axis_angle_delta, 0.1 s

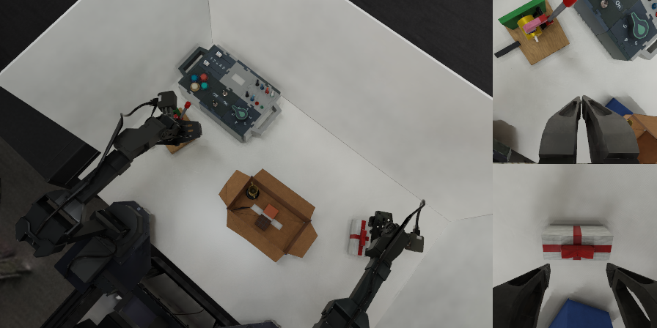R 472 -335 131, 0 0 -100, -87 -48 0, 66. L 331 295 253, 26 0 -97, 68 -71 18, 0. Camera 205 -39 1269, 17 13 -98, 64 -77 1

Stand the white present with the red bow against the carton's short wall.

right position: 0.1 0.2 -2.2; rotation: -0.35 0.53 -0.78 0.7; gripper: 6.7
left position: 0.0 0.0 0.0; gripper: 0.0
